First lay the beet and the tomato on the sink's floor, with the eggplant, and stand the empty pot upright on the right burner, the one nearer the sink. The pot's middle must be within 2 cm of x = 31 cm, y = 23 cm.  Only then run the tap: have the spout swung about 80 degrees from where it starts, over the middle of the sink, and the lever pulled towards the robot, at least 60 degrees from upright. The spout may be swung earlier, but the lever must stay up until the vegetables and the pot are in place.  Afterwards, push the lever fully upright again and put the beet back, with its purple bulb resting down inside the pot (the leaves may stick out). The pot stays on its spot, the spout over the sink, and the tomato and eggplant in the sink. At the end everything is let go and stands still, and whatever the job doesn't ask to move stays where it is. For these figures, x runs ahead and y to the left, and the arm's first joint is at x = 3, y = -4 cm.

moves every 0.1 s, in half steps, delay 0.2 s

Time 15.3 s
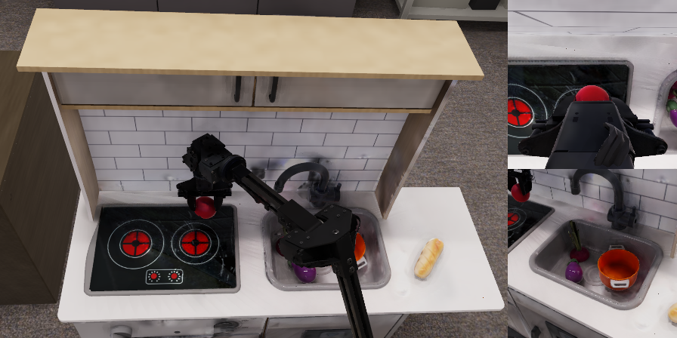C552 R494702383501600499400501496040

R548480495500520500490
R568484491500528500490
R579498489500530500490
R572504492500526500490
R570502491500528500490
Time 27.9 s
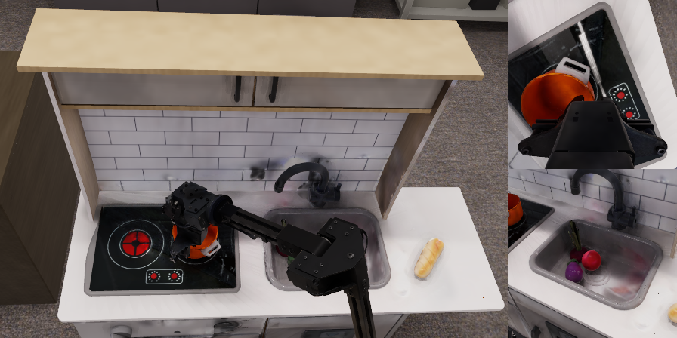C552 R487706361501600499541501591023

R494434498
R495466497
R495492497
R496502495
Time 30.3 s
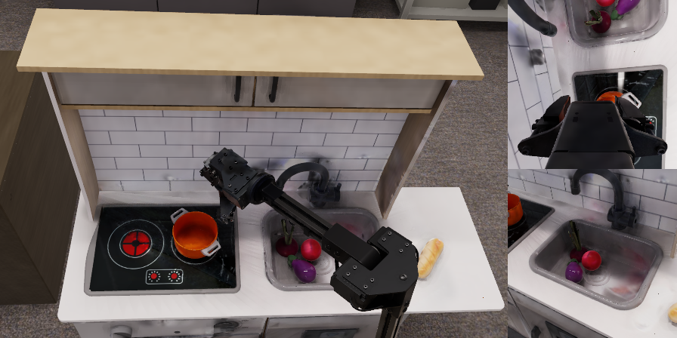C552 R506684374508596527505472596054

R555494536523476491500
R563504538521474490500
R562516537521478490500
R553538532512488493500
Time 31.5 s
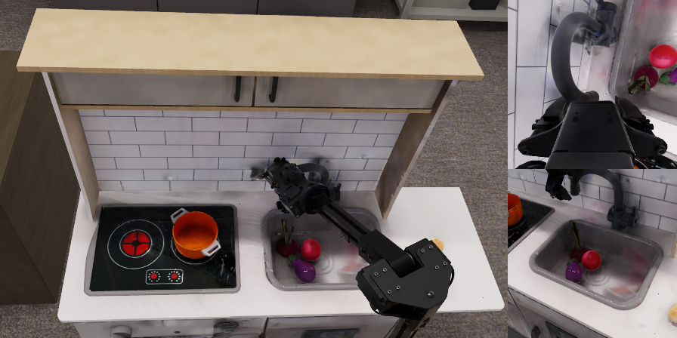C552 R530693386507587549480453586054

R539502454
R540502459500500500500
R542502468
R545502472
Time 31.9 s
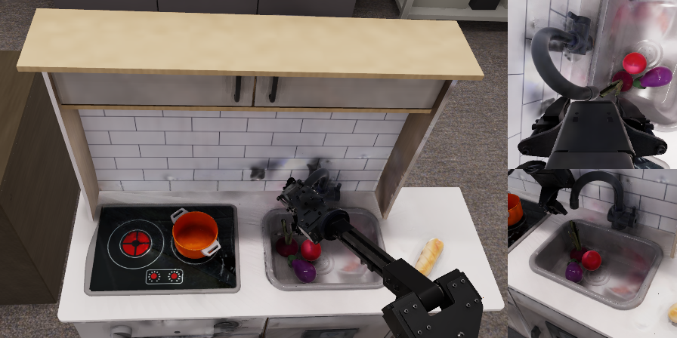C552 R536693375506587550479453586054

R543504478
R540502483
R525502490
R524502492
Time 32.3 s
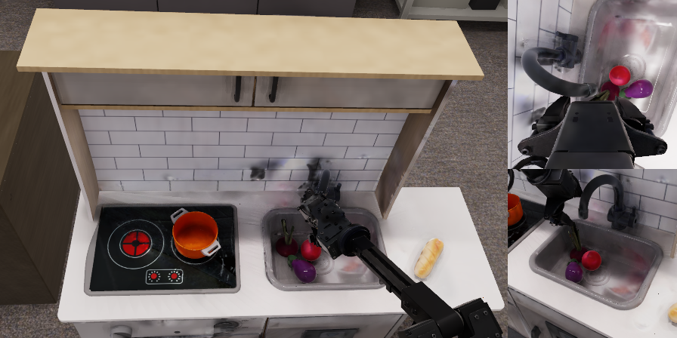C552 R543692370507587550478453585054

R524504492
R524504492
R520504494
R520504494
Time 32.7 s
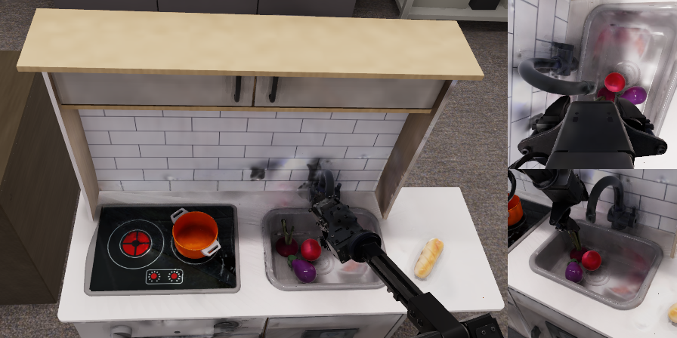C552 R547692369507586550479452585054

R519504496
R521504497
R519504496
R516504498
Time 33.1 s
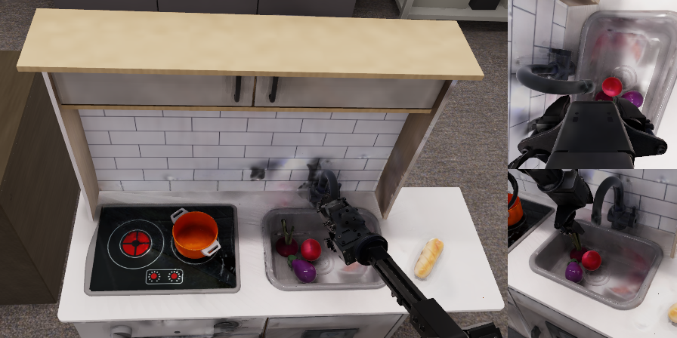C552 R550692368507587550479453585054

R508502498
R507504497
R507504497
R504504498
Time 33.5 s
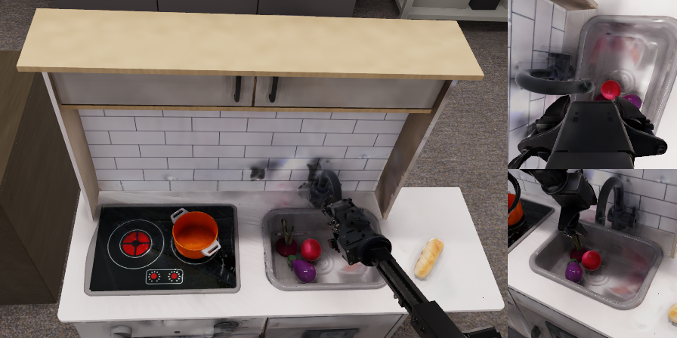C552 R552692368507587550479453586054

R504504498
R503502499
hold
hold
hold
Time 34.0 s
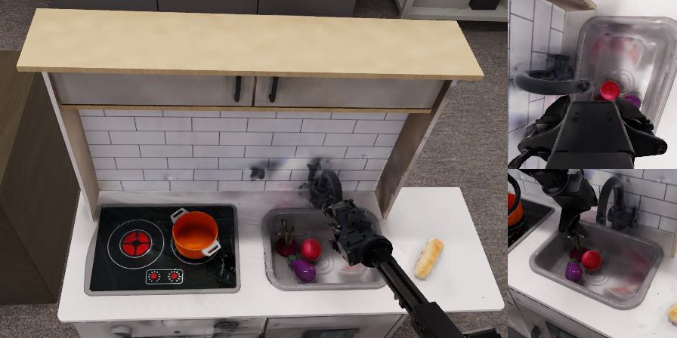C552 R552693368507587550480453586054

R502496475498498499500
R504492450
R529486459502498504500
R552484479503498509500
R562492514504504512500
R559500538504504512500
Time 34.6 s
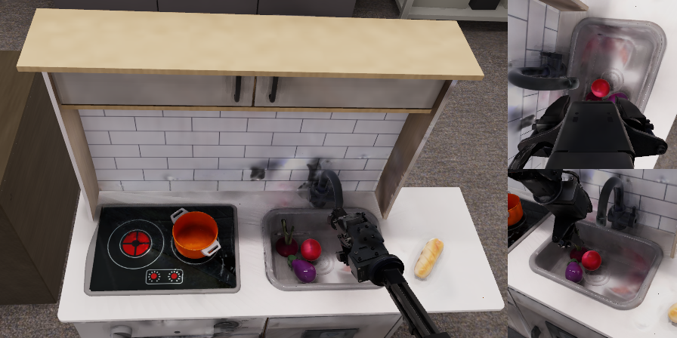C552 R555691361503586550477452584054

R545504553504504512500
R532510561502504511500
R518512561504498512500
R510514559504498512500
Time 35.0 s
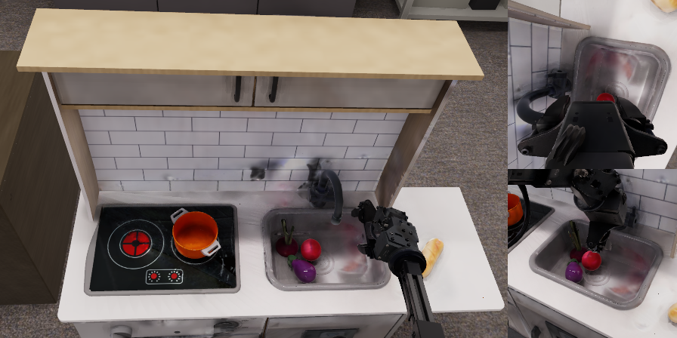C552 R565692367496585552482448583054

R507516555504500512500
R504516553504498512500
R501518546504498512500
R499520542504496512500
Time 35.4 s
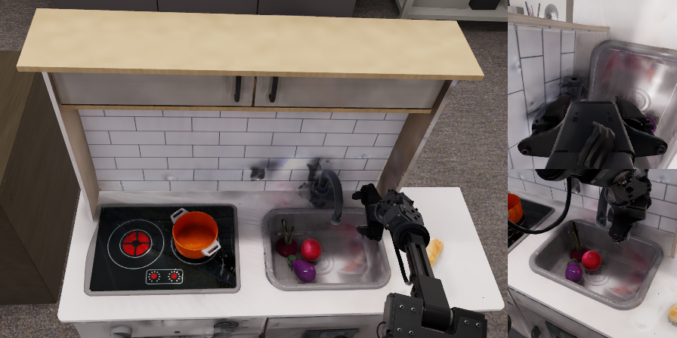C552 R566695378487582555486444581054

R495520537504496512500
R495518533504498512500
R498510522503498507500
R495508518503496507500
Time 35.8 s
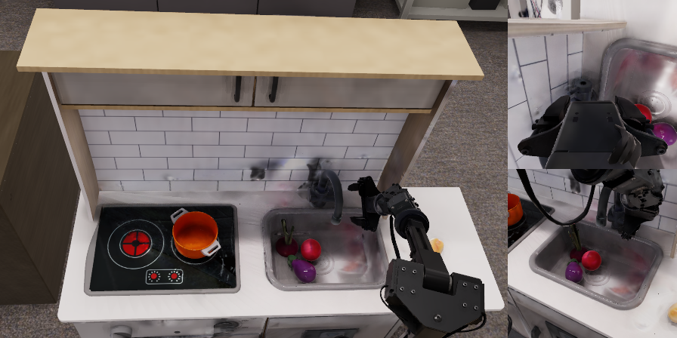C552 R566699385478579557489440579054

R493508519505496510500
R494508517502498511500
R495506516502496511500
R493506515504494512500
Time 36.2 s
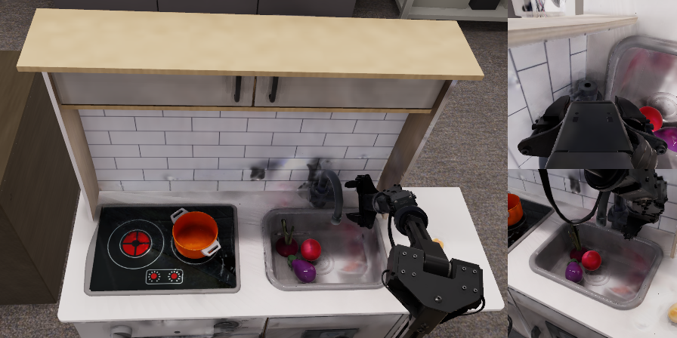C552 R565701389473576559492437578054

R494506513504496512500
R494506513504496512500
R494504513505496510500
R495502508503498507500
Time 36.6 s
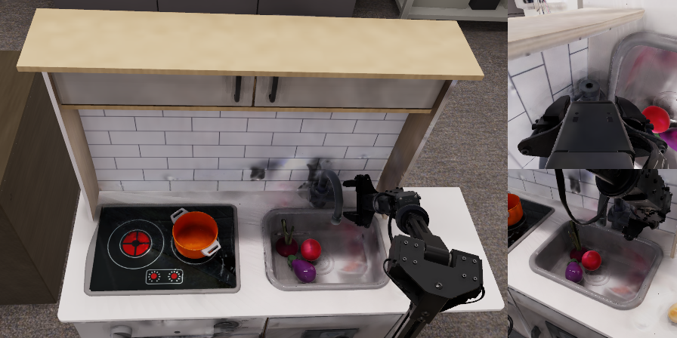C552 R564702391466572560496435576055

R497500505
R497498505
R497498505
R497498505
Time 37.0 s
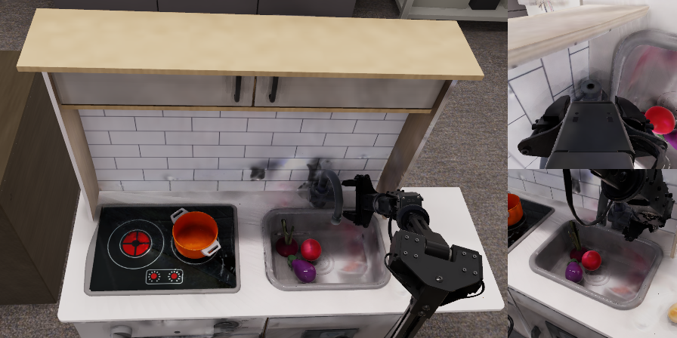C552 R564703391463570561498434575055

R497498505
R497498505
R498498503
hold
hold
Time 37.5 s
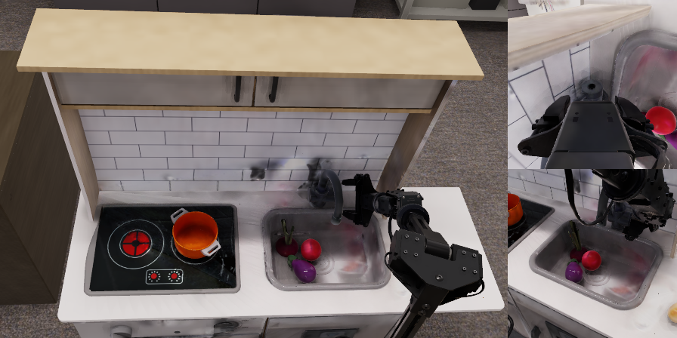C552 R564703392463570561498434575055

R491510511
R484520521
R483528522
R481528521
R492514505510498499481
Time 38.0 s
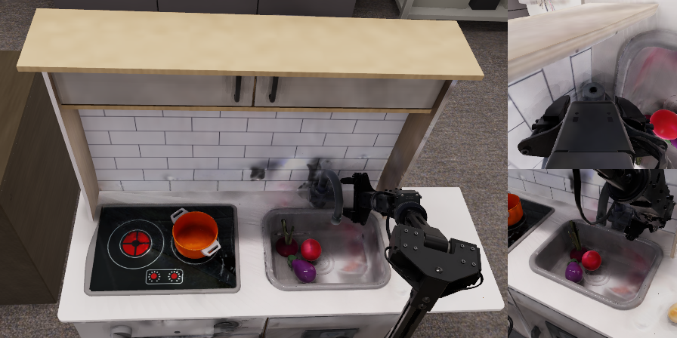C552 R563705394462569561499433575055

R500498488522500500481
R504494483529504502470
R502502478532502502478
R501512477529502502485
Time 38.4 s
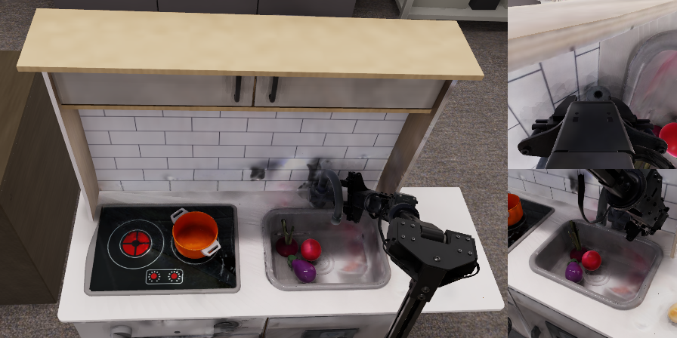C552 R561706397462561570497424565035

R500520478524502504500
R502524482509502504500
R502526482503502502500
R501528484507502500500
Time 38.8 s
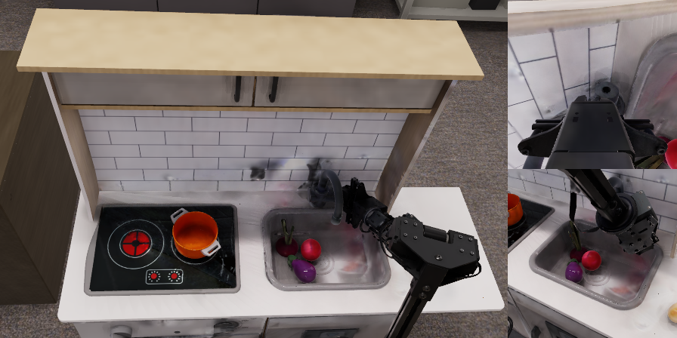C552 R561704396461540583499410543017

R501530484506502502500
R500532481503502502500
R503536481502502501500
R500534481
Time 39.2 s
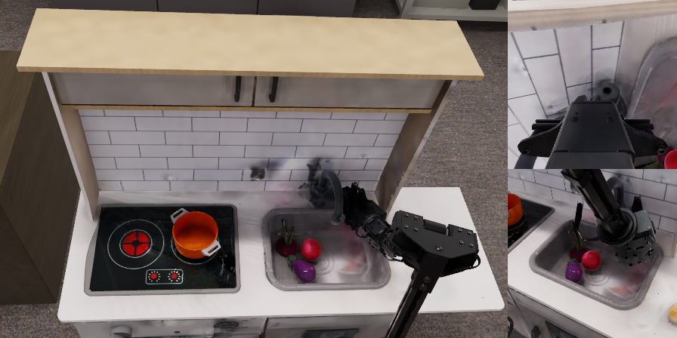C552 R561704395461528587499405530017

R501532484487502501500
R501530484487502501500
R501530484487502501500
R501530484486502500500
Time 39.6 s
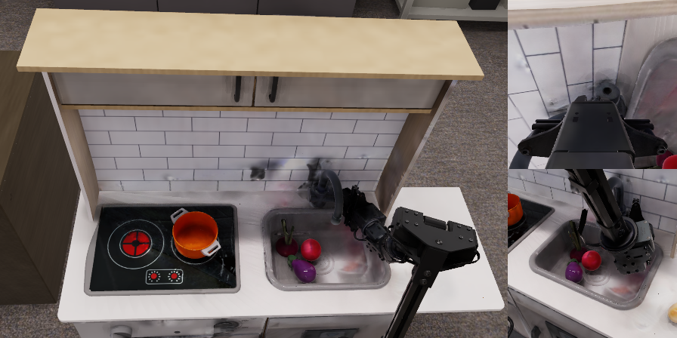C552 R561705395460523589499403525017

R501530484487502499500
R500522488490500501500
hold
R501492503
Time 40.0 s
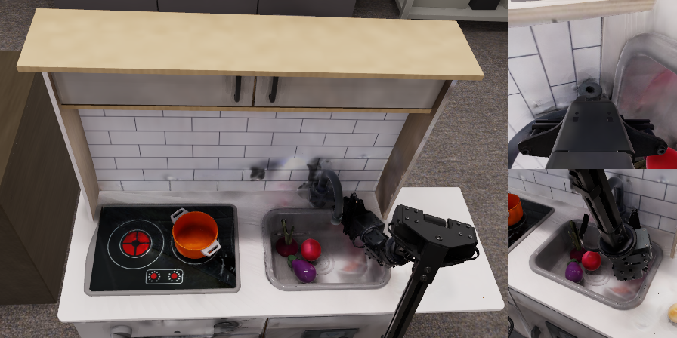C552 R561710393461530587500405532016

R501494503
R501494503
R499496502
hold
R502496501
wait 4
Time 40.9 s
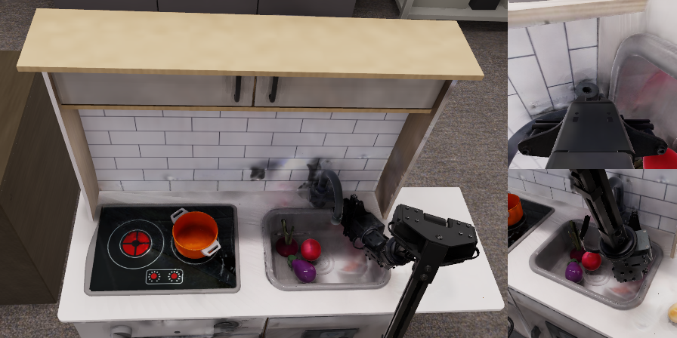C552 R562710393462530587501405533016

hold
R495490508
R492480516501498498500
R494476513495498497500
R496478507489498498500
R495472508485498497500
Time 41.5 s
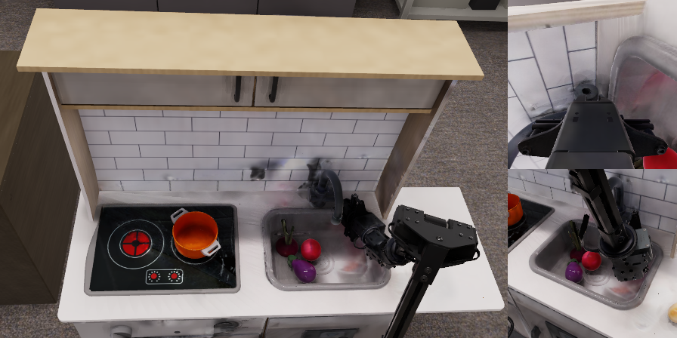C552 R562711392462533586501407536016

R493470510482498498500
R494468513482498498507
R494468517482498498507
R493466522485496497505
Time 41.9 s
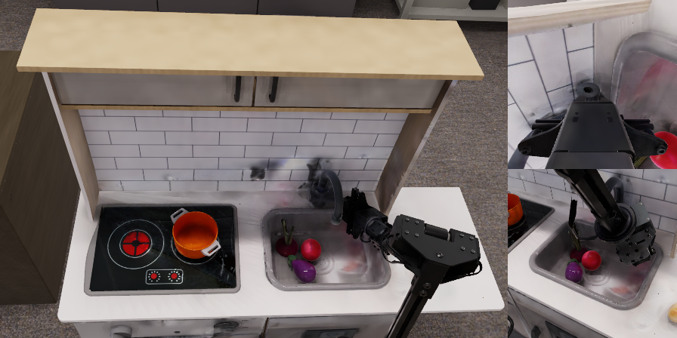C552 R562708392463548579500414552017

R492468523485496497500
R492474528485498497500
R492482528487498499500
R493486522493498500500
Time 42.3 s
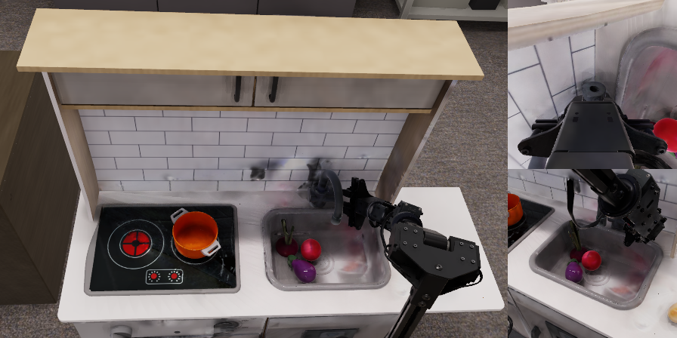C552 R562705395462563568499426567023

R491490521494498501500
R491488521492498502500
R490488520494496501500
R491488518496496500500
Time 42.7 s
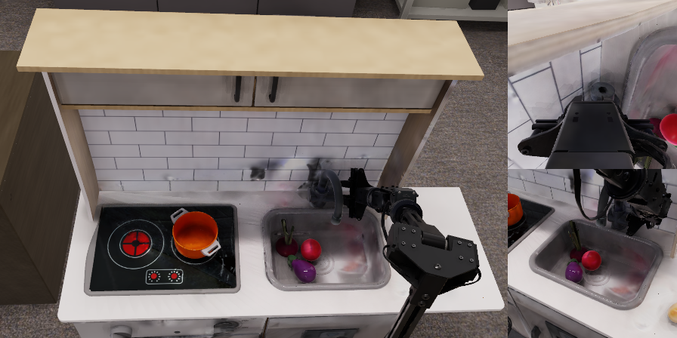C552 R562704397463567564498431572023

R493488519493498500500
R492488516
R491490511
R490492508
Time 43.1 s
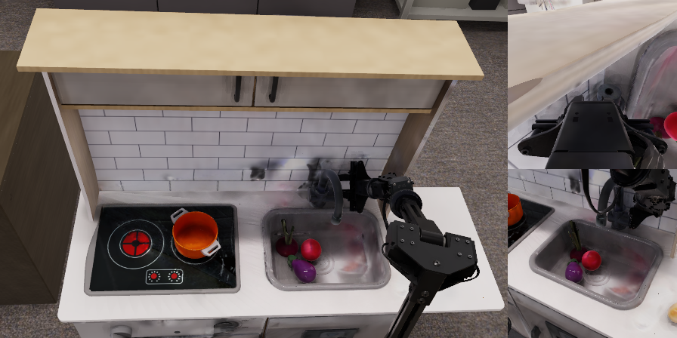C552 R562702399464572560497435576023

R490492508
R491492506
R493492507
R492494505
R492494505
R495494504
R496496502
R496498502
R496496502
R497498501
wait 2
R503470488
R507442474500502500500
R509428449
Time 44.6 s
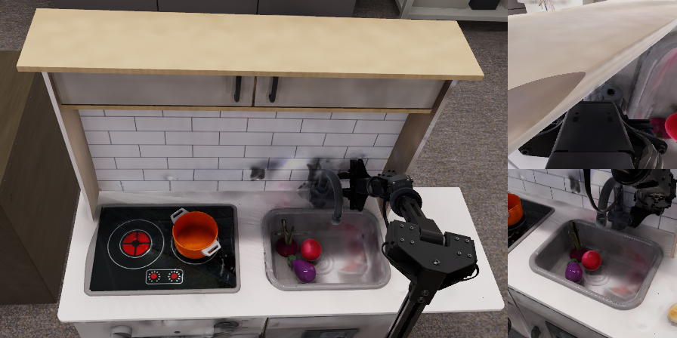C552 R561702399463572559497436576024

R516424432
R518438424500504496521
R520456418498504496521
R498474425491510496512
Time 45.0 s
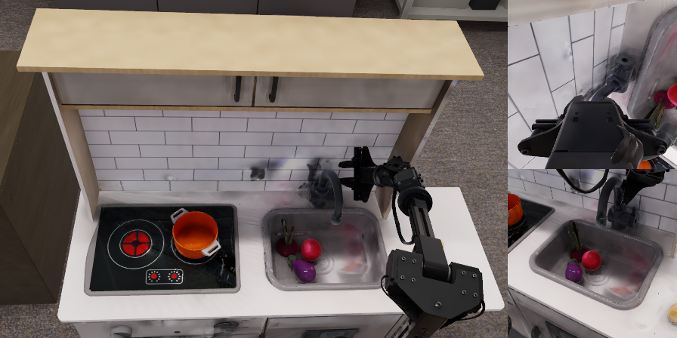C552 R559685392460569561496433574028

R477486435484514495500
R481498456489508495500
R466510468485510493500
R453522470477520492500
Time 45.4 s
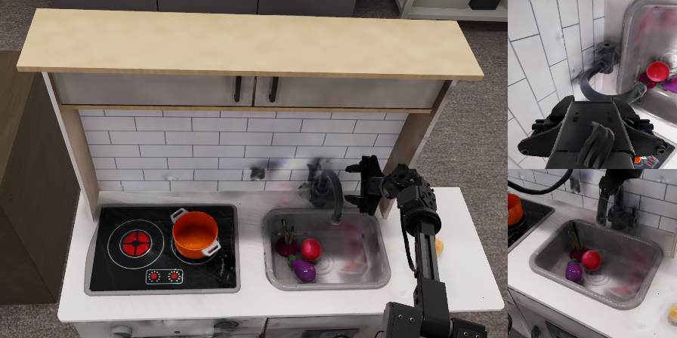C552 R557677380465572560500436577044

R442532479478516490500
R444542487478514490500
R458554494475514491500
R470560502475514491500
